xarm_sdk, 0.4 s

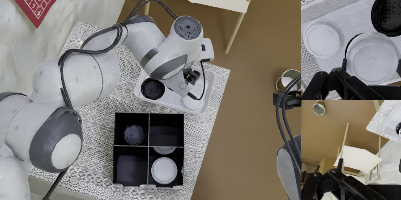R 351 -356 392, 48 0 -88, -3 100 -2, 88. L 542 -109 68, 5 1 -100, 65 76 4, 79. Camera 76 5 1221, 31 -2 -95, -5 -100 0
right.set_servo_cartesian([350.6, -355.6, 392.0, -178.6, 28.6, -177.6])
right.set_gripper_position(850)
left.set_servo_cartesian([541.8, -108.5, 67.6, 178.0, 1.7, 139.4])
left.set_gripper_position(765)

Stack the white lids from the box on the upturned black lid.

left.set_servo_cartesian([542.4, -114.8, 62.8, 179.8, 0.1, 140.8])
left.set_gripper_position(598)
